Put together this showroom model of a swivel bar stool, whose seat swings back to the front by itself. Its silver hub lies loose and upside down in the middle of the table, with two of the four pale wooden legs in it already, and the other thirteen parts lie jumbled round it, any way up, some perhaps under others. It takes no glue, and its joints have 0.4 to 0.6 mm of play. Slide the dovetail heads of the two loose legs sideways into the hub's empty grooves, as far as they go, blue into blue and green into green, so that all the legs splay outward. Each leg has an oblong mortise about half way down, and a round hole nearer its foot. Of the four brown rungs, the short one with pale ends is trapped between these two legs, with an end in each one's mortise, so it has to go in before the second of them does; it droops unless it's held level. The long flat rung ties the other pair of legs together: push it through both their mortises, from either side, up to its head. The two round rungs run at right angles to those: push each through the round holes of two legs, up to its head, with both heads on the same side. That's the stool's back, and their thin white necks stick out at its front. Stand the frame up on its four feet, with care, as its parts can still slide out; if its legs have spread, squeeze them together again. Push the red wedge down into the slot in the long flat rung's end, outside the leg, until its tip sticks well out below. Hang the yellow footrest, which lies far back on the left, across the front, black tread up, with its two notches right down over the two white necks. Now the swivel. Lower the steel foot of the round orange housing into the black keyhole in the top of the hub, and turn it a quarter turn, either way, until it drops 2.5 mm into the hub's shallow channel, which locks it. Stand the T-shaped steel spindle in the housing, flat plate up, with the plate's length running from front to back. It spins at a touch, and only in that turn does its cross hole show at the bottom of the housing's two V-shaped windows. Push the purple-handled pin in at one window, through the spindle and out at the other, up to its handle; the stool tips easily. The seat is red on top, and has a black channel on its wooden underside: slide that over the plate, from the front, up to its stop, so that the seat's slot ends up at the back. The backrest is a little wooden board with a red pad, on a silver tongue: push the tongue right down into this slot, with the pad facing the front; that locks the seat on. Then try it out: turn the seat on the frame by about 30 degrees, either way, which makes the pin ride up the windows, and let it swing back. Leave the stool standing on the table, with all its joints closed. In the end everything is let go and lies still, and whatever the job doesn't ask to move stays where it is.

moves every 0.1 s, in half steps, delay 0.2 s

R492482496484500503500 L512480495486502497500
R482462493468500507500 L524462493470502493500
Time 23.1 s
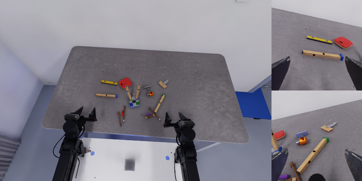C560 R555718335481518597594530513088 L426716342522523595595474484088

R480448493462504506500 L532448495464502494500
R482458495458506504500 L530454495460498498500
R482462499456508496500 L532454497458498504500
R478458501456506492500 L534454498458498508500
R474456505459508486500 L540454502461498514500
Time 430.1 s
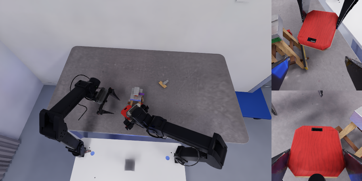C560 R491711330454568557576497565078 L468706338580557480465516408087

R546478490496546494490 L517478523487486487500
R548472490498546494490 L521480529487488487500
R550464492504546494490 L526482535487488487500
R552460494508546496490 L530484537487488487500
R552454498514546497490 L534488543487490485500
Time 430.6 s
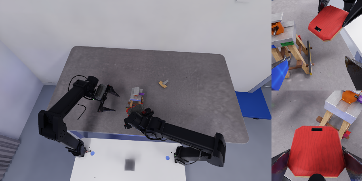C560 R499704326476571566593497538078 L471702343586548484477509403087

R550448502518544497490 L536490546487492485500
R544442506524542499490 L536496546489494486500
R539440510528540501490 L536498544491496488500
R519444523532536503490 L534502539494498492500
R502448534534532504490 L532504533496498494500
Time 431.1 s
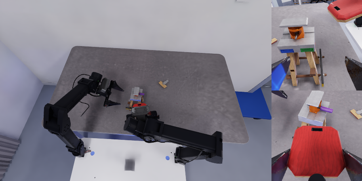C560 R505692326495562578599496510078 L478701352591540486484502401087

R482476547526524503490 L527504525498500494500
R472500553518516499490 L523502521498500494500
R474510549512512497490 L517500515
R478508543510508498490 L517500513
R484506539510508496490 L517500511500500496500
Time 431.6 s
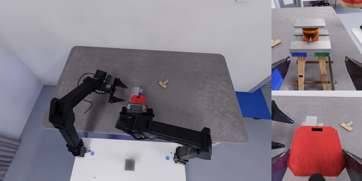C560 R500687334507548587600500492078 L483703358592537486486498401087

R491504530508506496490 L514502509
R497504524506504494490 L514502507
R499504522506504494490 L514504505
R501508522506504494490 L514504505
R505504516506504494490 L510502506
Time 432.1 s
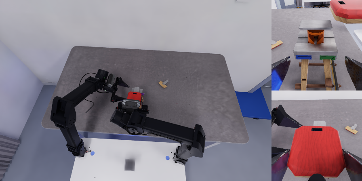C560 R496690341509546589599502489078 L486704360592536486486497401087

R509504514504504494490 L510502504
R511508514504504494490 L510502504
R511512516502504494490 L512504501
R509512514502502494490 L510506502
R509510512502502494490 L510506502
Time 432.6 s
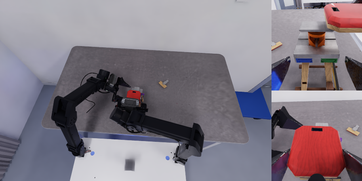C560 R495691345509544589599503488078 L488704360593535486486497401087

R508508506500502494490 L506504504
R508504504500502494490 L504504504
R508504502500502494490 L502504504
R508504502500502494490 L502504504
R508504502500502494490 L502504504
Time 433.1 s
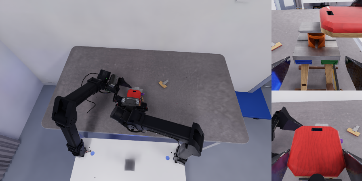C560 R495692346510544589599503488078 L489704360593535486486497401087

R508504502500502494490 L502502502
R506502502
R504500502
hold
R502496502
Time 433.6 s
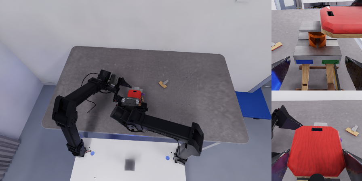C560 R496693346511545589599501488078 L489705360593535486486498401087

hold
hold
hold
hold
L510504500
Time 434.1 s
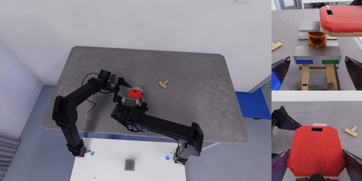C560 R496693346512544589599500487078 L489705360593535486486498401087

L518506497500500498500
L520508497
L516506499
L508502502
L508504500
L510506500
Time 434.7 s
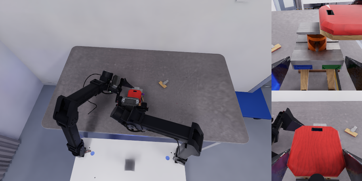C560 R496693346512544589599500487078 L493706360593534486486499401087

L514506497
L510504500
L504502500498500500460
L500502502498500500460
L500500500498500500460
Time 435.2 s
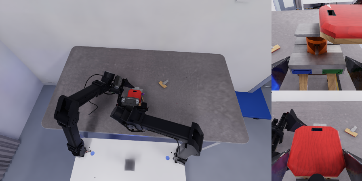C560 R496693346512544589599500487078 L495707359593534486486499401078

L500500500498500500460
L500500500498500500460
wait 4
R500500500502500498490
R500502502
R502504504500500498490
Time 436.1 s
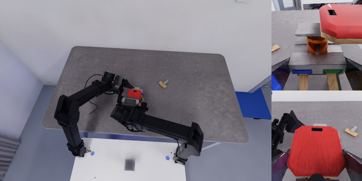C560 R496693346512544589599500487078 L495707359593534485485498401078

R506508506498500498490
R506508504
R500506500
R498504498
hold
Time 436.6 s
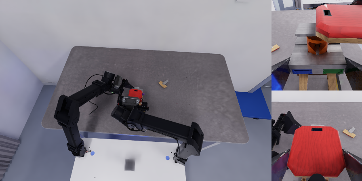C560 R497693348513543589599498486078 L495707359593534485485497401078

hold
hold
hold
hold
hold
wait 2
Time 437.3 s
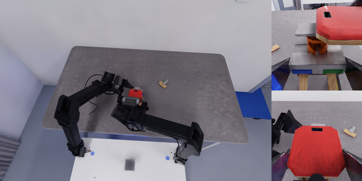C560 R497694347513544589599499486078 L495707359593534485485497401078

R498500500498498500490
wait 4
R500498500
R500496500
hold
hold
hold
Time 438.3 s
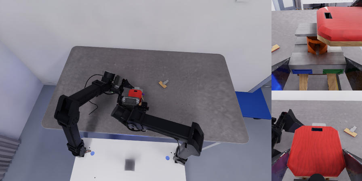C560 R497694347512544589599499487078 L495707359593534485485497401078

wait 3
R502500504
R502500508
R502500510
R501502512
R501504512
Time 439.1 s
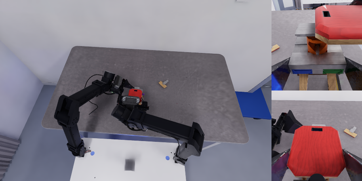C560 R497693348512545589599498488078 L495707359593534485485497401078

R501504512
R500504508
R500502506
R500502506
R500502506
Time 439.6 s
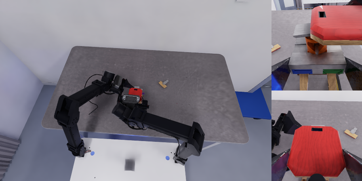C560 R497693350511545589599498488078 L495707360593534486486497401078

R500502504
L500502496
L500500496
L500500496
hold
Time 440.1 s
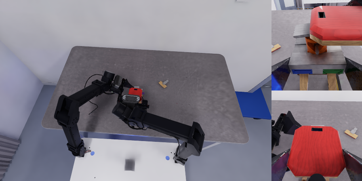C560 R497693350511545589599498488078 L495707360593534486486497401078

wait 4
R496498496
R494496492502500500490
R491494488504498500490
R491492486
R501490488498496500490
R510490492492494500490
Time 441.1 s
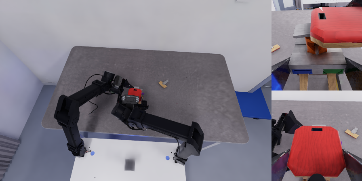C560 R496694349511544589599498489078 L495707359593534485485498401078

R510492492492494498490 L500500504
R506494492496496496490 L500500504
R504496492 L500500504
R504494492 L500500504
R502494492
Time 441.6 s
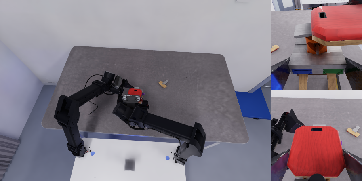C560 R497693348508547588600499491078 L495707359593534485485498401078

R502494492
R502496494
R502498496
hold
hold
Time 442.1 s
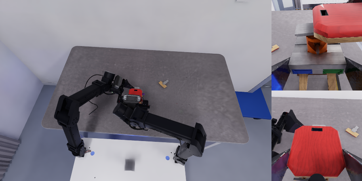C560 R497693348509548588600498491078 L495707359593534485485497401078

hold
hold
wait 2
R496498496502500500490
R494496490504498500490
R491494488
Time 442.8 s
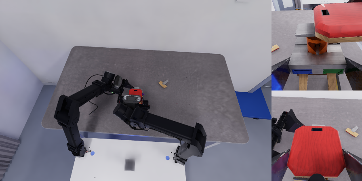C560 R497692348509548588600498491078 L495707359593534485485497401078

R500500490504502502490
R508506494502504504490
R508508496502504504490
R504504498
hold
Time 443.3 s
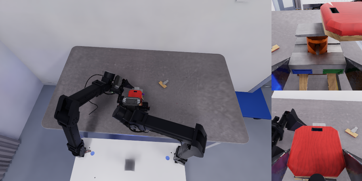C560 R497692345508546589600498491078 L495707359593534485485497401078

hold
hold
hold
hold
hold
hold
